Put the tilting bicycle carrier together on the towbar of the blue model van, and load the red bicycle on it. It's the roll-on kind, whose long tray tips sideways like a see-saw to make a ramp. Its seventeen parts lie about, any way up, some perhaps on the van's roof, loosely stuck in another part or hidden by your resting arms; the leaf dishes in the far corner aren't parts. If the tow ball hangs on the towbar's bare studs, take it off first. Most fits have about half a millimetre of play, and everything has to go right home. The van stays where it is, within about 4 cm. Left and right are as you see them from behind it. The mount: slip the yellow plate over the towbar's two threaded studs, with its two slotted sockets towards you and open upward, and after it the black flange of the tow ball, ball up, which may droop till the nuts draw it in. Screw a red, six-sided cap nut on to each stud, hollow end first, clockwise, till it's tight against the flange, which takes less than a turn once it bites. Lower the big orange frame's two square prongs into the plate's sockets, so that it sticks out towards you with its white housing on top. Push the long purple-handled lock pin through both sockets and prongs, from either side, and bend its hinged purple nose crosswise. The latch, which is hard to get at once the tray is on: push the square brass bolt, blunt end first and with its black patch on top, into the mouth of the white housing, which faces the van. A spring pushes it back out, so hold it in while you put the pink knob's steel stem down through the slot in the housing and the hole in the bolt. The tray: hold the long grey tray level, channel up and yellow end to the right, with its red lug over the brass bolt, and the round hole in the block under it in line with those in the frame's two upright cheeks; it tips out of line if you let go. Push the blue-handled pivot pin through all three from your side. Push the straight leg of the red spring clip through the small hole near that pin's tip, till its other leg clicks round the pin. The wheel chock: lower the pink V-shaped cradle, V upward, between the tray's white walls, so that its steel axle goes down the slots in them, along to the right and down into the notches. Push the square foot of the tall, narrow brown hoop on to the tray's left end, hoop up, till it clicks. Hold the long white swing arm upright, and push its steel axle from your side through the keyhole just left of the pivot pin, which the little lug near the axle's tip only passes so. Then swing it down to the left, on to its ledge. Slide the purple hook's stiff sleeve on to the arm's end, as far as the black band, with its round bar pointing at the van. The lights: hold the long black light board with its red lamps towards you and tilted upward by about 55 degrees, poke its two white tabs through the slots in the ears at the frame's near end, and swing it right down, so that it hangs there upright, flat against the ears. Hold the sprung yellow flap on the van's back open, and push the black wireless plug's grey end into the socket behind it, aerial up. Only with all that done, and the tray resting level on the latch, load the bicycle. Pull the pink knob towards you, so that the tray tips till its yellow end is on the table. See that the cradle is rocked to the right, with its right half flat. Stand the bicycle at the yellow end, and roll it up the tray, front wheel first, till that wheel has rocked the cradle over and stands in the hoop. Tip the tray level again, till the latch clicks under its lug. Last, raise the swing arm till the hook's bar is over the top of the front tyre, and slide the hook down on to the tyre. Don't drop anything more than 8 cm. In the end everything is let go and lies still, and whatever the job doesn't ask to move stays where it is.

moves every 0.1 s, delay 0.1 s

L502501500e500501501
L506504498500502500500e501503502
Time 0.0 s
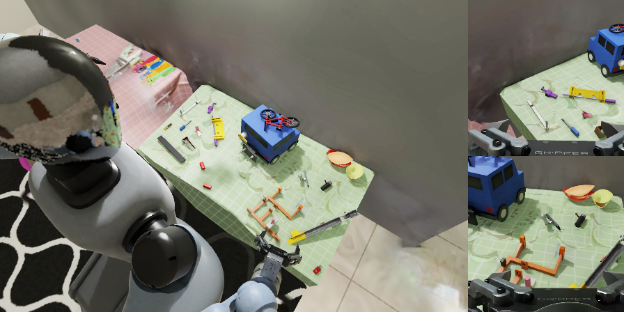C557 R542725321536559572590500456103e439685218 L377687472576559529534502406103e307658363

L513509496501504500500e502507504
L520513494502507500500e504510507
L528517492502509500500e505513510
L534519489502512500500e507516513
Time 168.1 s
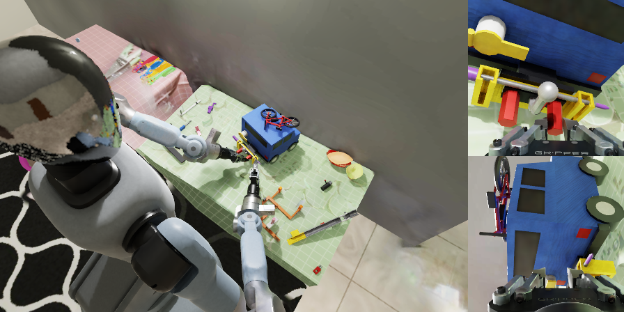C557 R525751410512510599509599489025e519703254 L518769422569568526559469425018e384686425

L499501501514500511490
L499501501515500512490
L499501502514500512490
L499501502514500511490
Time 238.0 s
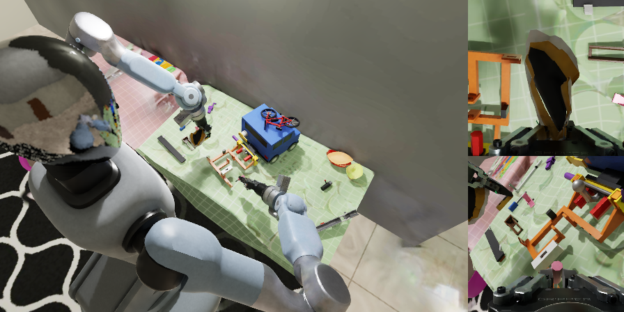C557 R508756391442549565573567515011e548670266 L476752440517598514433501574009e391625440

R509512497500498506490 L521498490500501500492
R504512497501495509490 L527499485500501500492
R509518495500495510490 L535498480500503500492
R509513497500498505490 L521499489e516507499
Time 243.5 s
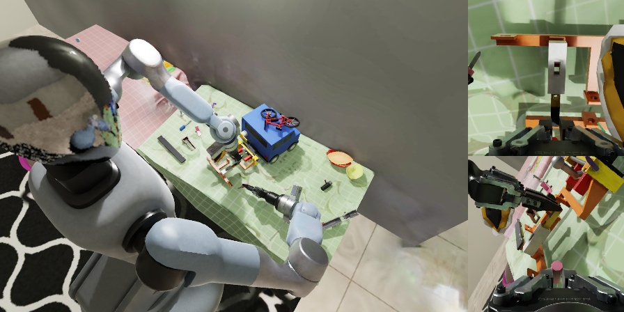C557 R511767389424531557551582524011e544683284 L506767415520597513437502578009e423642435

hold
L497500498
L494500495
L494500495
L495500495
L496500496
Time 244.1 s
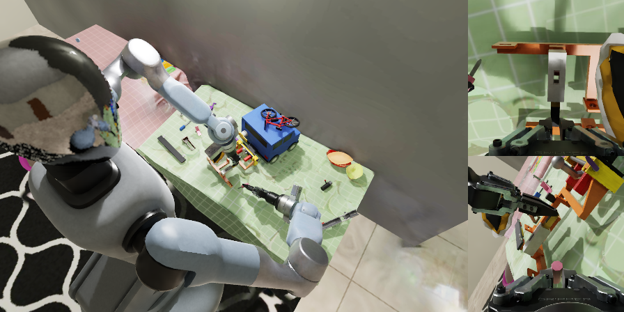C557 R511767389424531557551582524011e544683284 L504766413520597513437502578009e422642435

L495500496
L495500496
L494500495
L496500496
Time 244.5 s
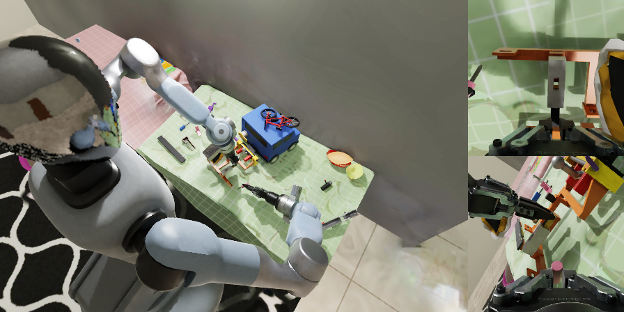C557 R511767389424531557551582524011e544683284 L503766412520597513437502578009e421642436

L498501498
hold
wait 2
L499501499500501500514
L499501499500501500508
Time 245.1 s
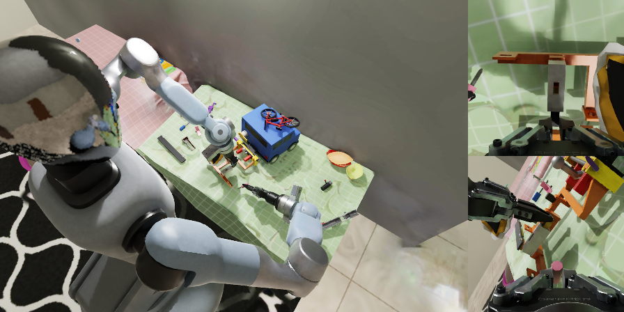C557 R511767389424531557551582524011e544683284 L502766411520597513438502578014e421642436

L500500500500500500505
L501499502
L501500502
L501500502
hold
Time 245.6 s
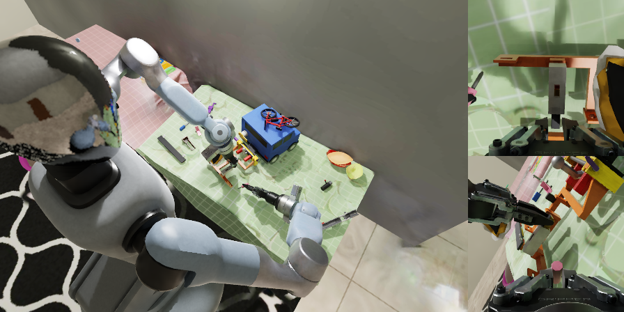C557 R511767389424531557551582524011e544683284 L502767411520597513438502578017e421642436

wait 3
L499493500
L498487499
L497483498
L497484498
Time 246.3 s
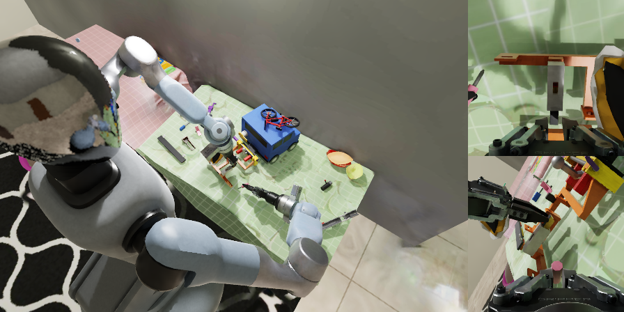C557 R511767389424531557551582524011e544683284 L501763411520597513438502578017e420640436

L498490498
L500496499
hold
hold
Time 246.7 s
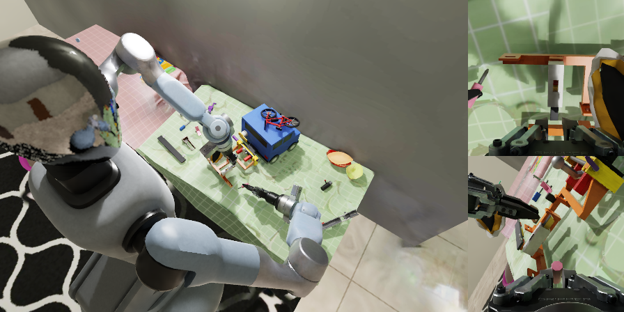C557 R511767389424531557551582524011e544683284 L501761411520597513438502578017e418638437

hold
L500498500500508498483
L501498501499515495483
L499499502499517494492
L498500502499517494500
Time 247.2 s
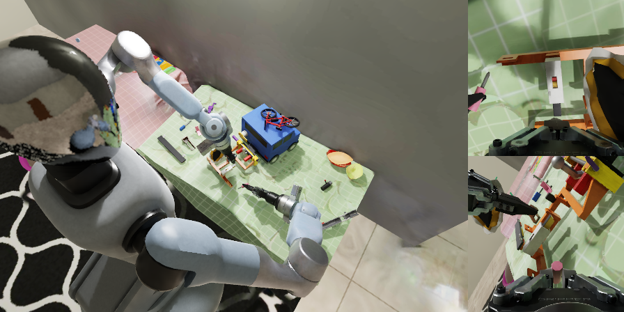C557 R511767389424531557551582524011e544683284 L502760411528596508453506588000e414637438

L499501501498517494500
L499501503499517495500
L499501504499517495500
L500501504499517494500e484501503
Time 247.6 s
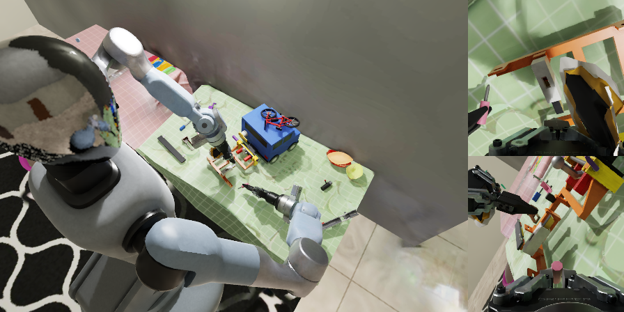C557 R511767389424531557551582524011e544683284 L503759410538593497480512597000e408636439

L499502506499516494500e485502502
L499503503498516495500
L499503504499516495500
L500502506499516494500
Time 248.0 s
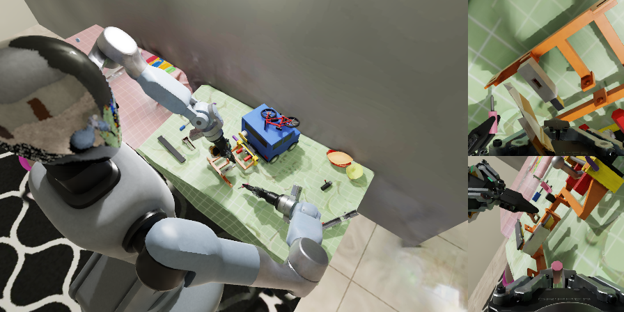C557 R511767389424531557551582524011e544683284 L504760411544588482510515598000e403635440

L500502506499516494500
L500502507499516494500
L501502506499517494500
L501502506500517495500
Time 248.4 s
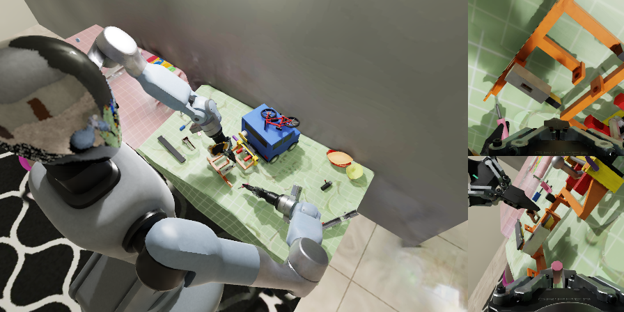C557 R511767389424531557551582524011e544683284 L504760412546584470533515593000e404635440

L501503505500517495500
L501503504499517494500
L500504504499517494500
L500505505499517494500
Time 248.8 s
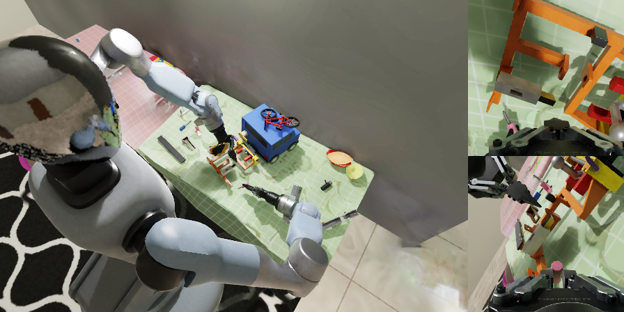C557 R511767389424531557551582524011e544683284 L505760412544579457558511581000e408637439

L500505504499517495500
L500505505500516495500
L501507504500514495500e511516497
L500509503499513496500
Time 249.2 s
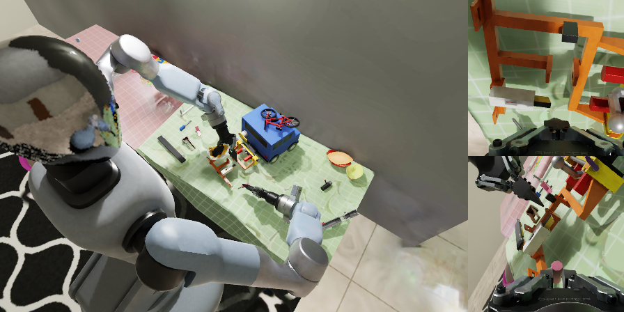C557 R511767389424531557551582524011e544683284 L505761413538575446576507564000e413641438

L500509501499507497500
L501509502
L499508500
L500507499
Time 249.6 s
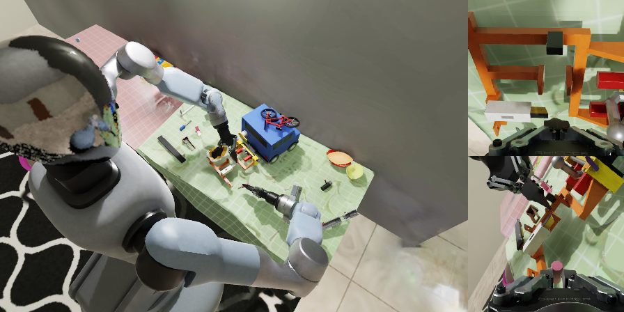C557 R511767389424531557551582524011e544683284 L505764413537573443580505559000e415646437

L500507499
L499507499
L499505499
L499503499
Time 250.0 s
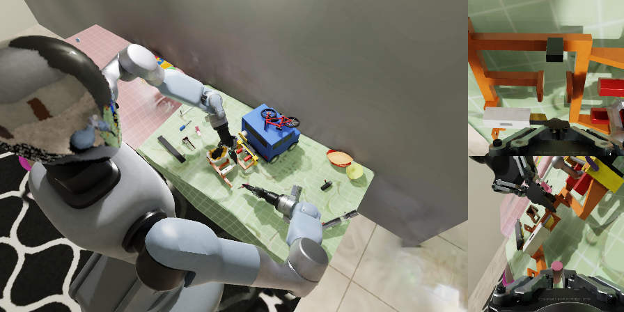C557 R511767389424531557551582524011e544683284 L505766413537573443580505559000e416647437

L500501500
hold
hold
hold
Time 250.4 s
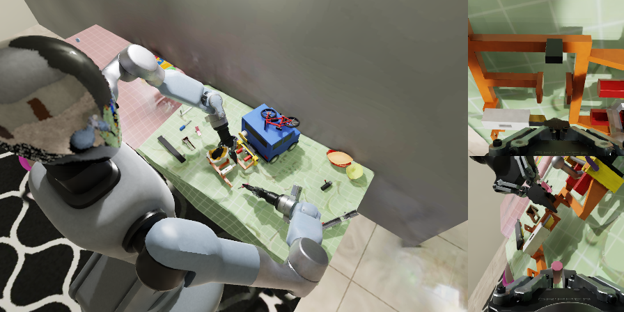C557 R511767389424531557551582524011e545681283 L505766413537573443580505559000e416647437

R498491501503497493490
R497482503505495486490
R492473508507494484490
R485474511507493484490
R481476512507492484490
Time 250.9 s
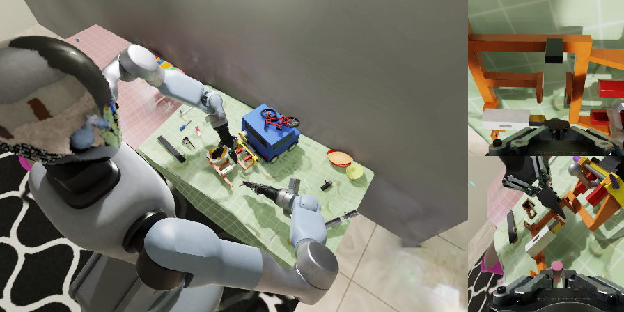C557 R510761391429544554567566534011e549674279 L505766413537573443580505559000e416647437

R481477512507493484490
R482480512507493483490
R481481512507493483490
R480481513507493484490
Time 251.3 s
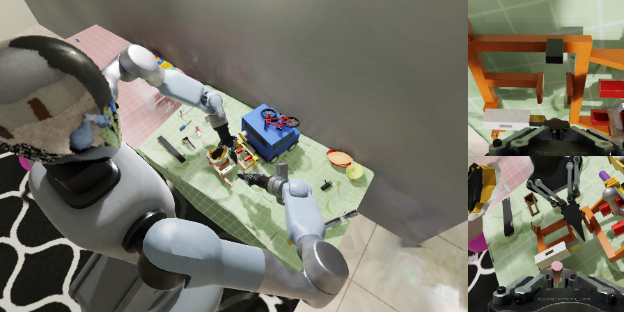C557 R504754397437556553578543546011e551668278 L505766413537573443580505559000e416647437

R480483512506493484490
R480485513506493484490
R479485514507493484490
R485490508504495491490
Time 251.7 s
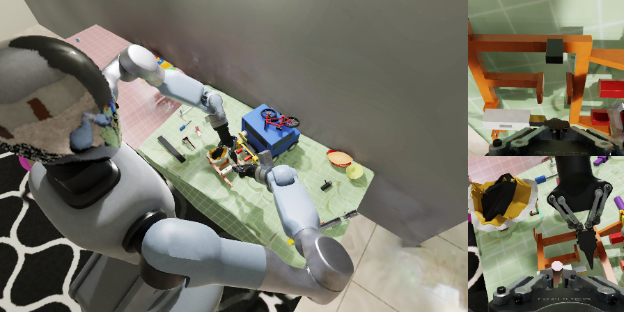C557 R498749402448566554581519555011e553665280 L505766413537573443580505559000e416647437

R486495507503496492490
R490501509504496488490
R484498508504495490490
R491503504502498495490
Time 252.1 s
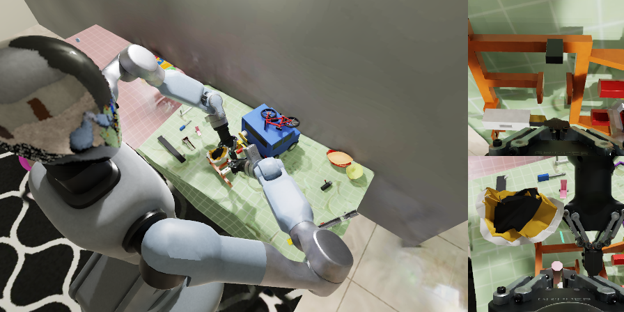C557 R493748406454570554579505561011e553664283 L505766413537573443580505559000e416647437

R496507501
R499508499500499499490
R501508500
R500507501
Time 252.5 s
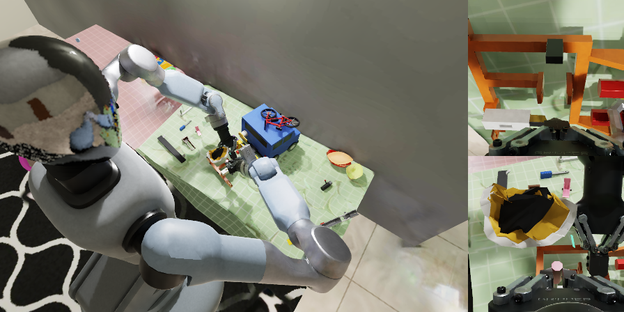C557 R492751406455571554579503561011e553665285 L505766413537573443580505559000e416647437

R499507500501500499490
R500507500
R500506499
R501503500e501496503
